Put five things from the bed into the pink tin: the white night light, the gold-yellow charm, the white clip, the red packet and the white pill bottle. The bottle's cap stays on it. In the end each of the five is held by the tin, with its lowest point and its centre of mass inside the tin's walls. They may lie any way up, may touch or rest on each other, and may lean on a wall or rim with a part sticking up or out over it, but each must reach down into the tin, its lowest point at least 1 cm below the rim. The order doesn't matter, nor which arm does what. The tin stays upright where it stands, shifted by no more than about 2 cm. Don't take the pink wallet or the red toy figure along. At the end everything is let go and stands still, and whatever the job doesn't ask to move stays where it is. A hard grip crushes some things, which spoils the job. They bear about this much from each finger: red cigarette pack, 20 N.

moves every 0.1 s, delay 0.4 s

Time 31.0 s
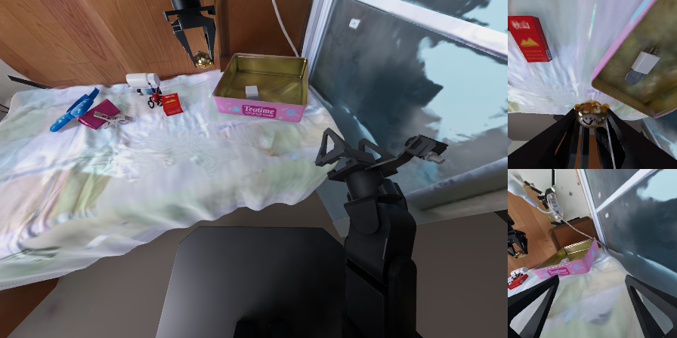C559 R549558307499497600595532502099e563605198 L473544358506599484595499530042e430484306

L566535505502514501500
L555542504502511500500
L546545504502509500500
L530543503501506500500
L521540502501503500500
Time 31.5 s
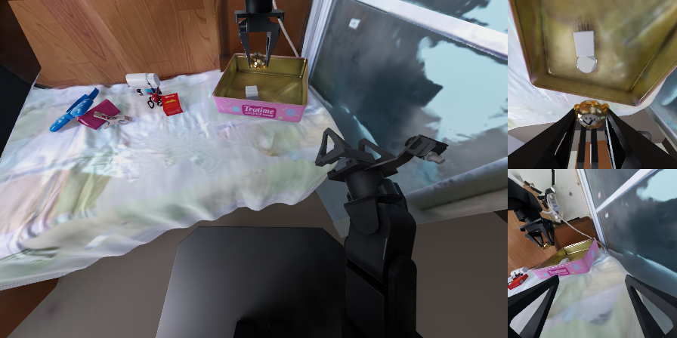C559 R549558307499497600595532502099e563605198 L507552359500599488600500501042e455488311

L511531502
L508524502
L506515501
L505510500
L504504500501502501516
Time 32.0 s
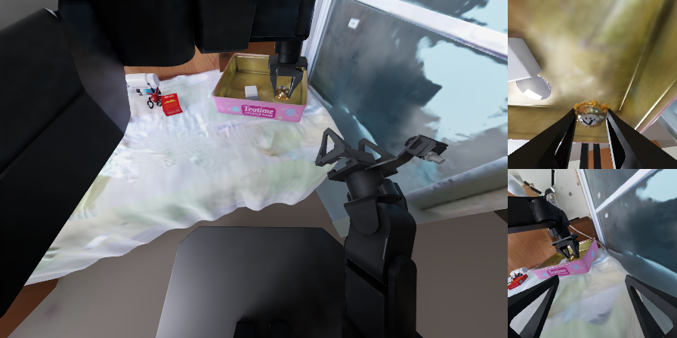C559 R549558307499497600595532502099e563605198 L521573360500599489600499491042e469502314

L504501500501502501516
L504499500501501501511
L504499500
L504499500
L503499500
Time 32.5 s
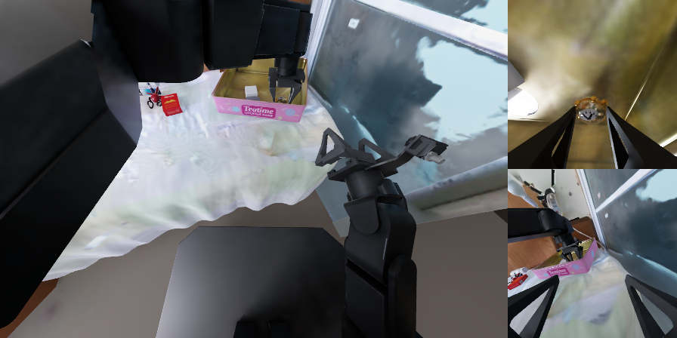C559 R549558307499497600595532502099e563605198 L521578361500599490600499490055e471506314

hold
hold
hold
hold
L498488500
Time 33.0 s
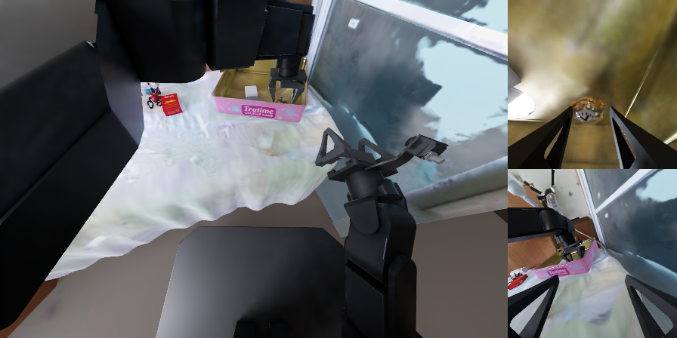C559 R549558307499497600595532502099e563605198 L522578360499599490599500490056e470505314

L495477500
L474461502501498499500
L454451501502496499500
L429458504503491499510
L425468500502490499510
L425481494502490499512
L426486494503488499508
L424491494503487499505
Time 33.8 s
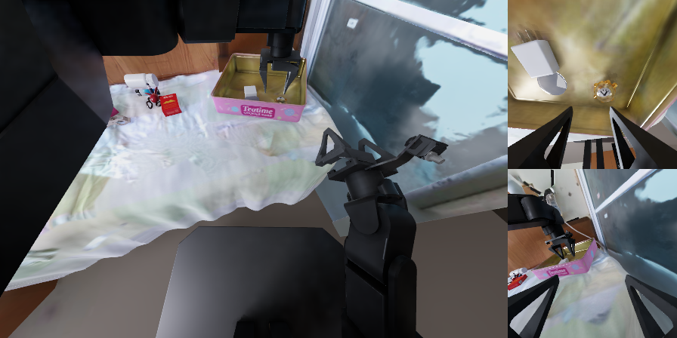C559 R549558307499497600595532502099e563605198 L507562362498600494600502497061e457496313

L423494495503487499500
L423500495503487499500
L421504496504486500500
L424512496503488500500
L427518496502490500500
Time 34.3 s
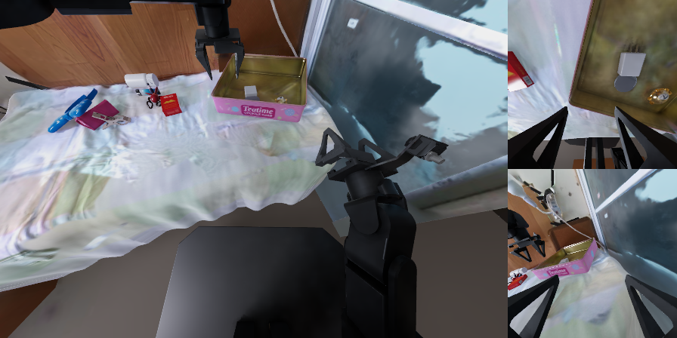C559 R549558307499497600595532502099e563605198 L469556362499600500598501519072e425490307

L442525496501492500500
L454534496499494500500
L473532496498497499500
L482524498499496499500
L490515498
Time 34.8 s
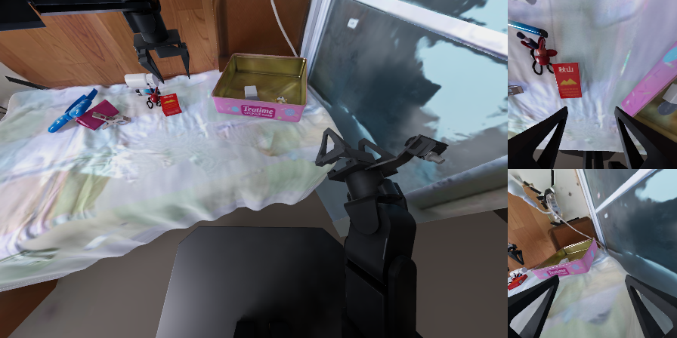C559 R549558307499497600595532502099e563605198 L434560363498600507593499537072e404493297

L494511498
L496505498
L495503498
L496502498
L495502498
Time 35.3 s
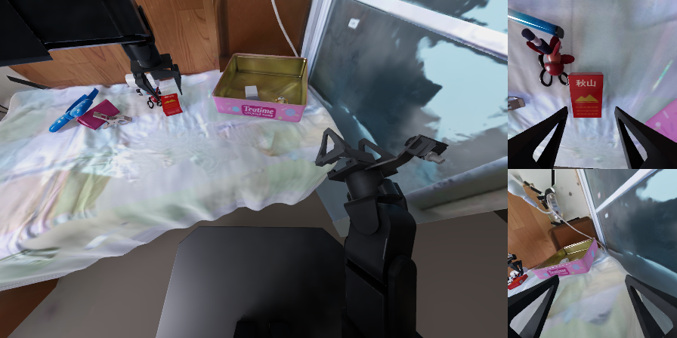C559 R549558307499497600595532502099e563605198 L429571362497600505592501539072e400499296

L496502498
L496502498
L495503498
L496502498
L499501499
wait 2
L498509501
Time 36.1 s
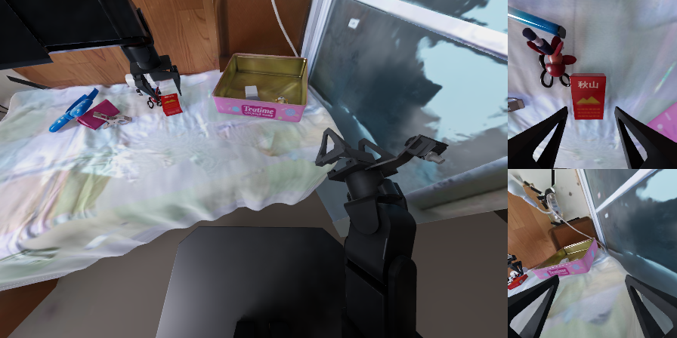C559 R549558307499497600595532502099e563605198 L427572362498600505592500540072e399500296

L496518502
L496521500
L497517500
L499509502501500500495
L500506501501500500495
L501503500500501500495
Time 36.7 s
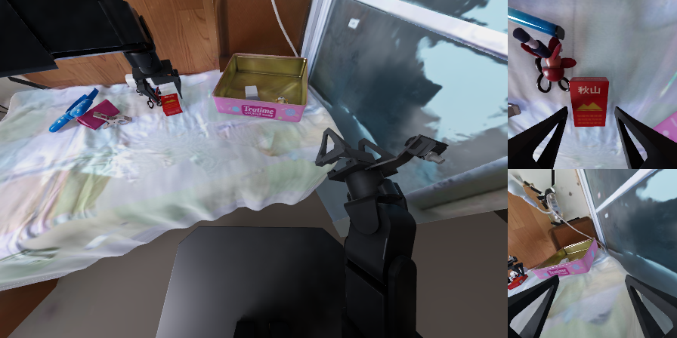C559 R549558307499497600595532502099e563605198 L426577362497600505592500540072e399503296

L500501500499501500495
L500501499499500500495
L500500500500499501495
hold
L502500500
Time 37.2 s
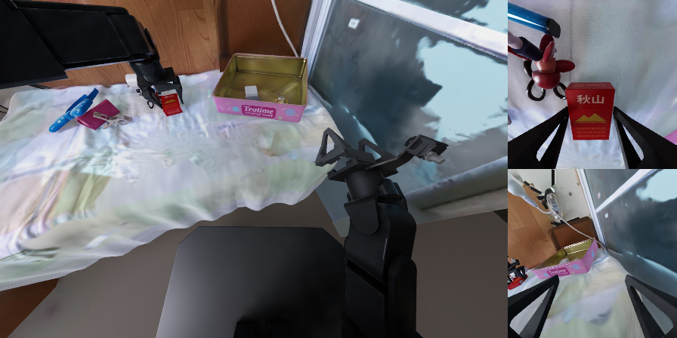C559 R549558307499497600595532502099e563605198 L426580363498600506592500539064e399505297

L502500500
hold
hold
L501500501500501500495
L500500500500500500495
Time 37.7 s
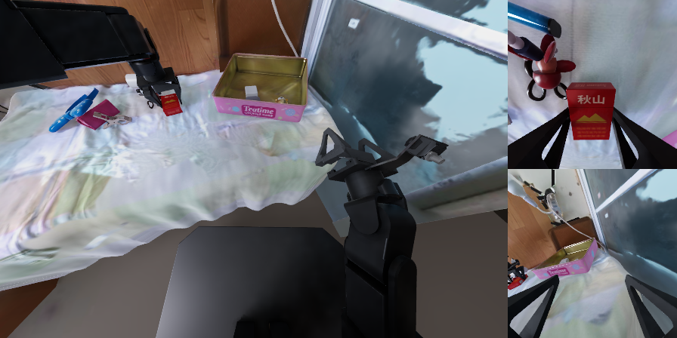C559 R549558307499497600595532502099e563605198 L426580363498600506592500540060e399505297

L500500500500500500495
L500500500500500500495
L500501500500500500495
L500501500500500500495
L500500500500500500495
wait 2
